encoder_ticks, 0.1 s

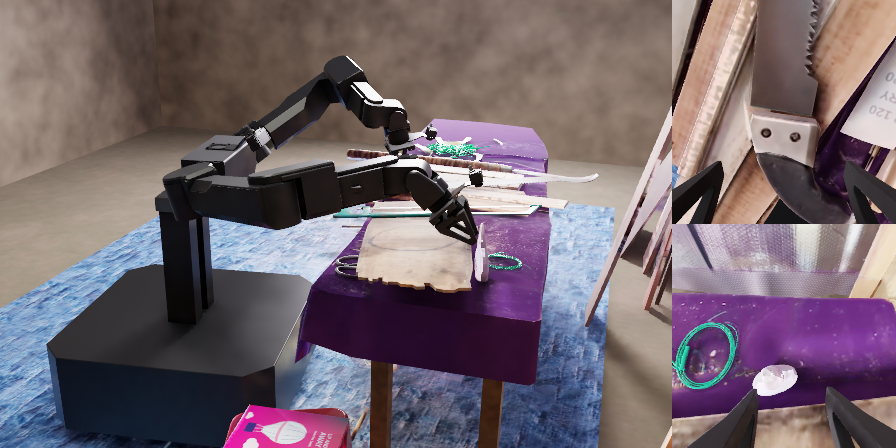R joints -106 43 98 -80 -97 -39 51, 753 -300 102, 70 -3 -71, -5 -100 -1, 45. L joints 125 -34 -115 104 120 81 -73, 560 230 85, 16 22 -96, 32 -93 -16, 83. Torso joints 340. Base. Camera 745 -1788 661, -17 92 -34, 98 18 0
845,2535,3163,1143,941,1606,2630,45,3472,1667,744,3236,3418,2972,1221,83,340,0,0,2048

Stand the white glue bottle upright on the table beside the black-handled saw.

851,2529,3163,1160,941,1617,2627,45,3472,1667,744,3236,3418,2972,1221,83,340,0,0,2048
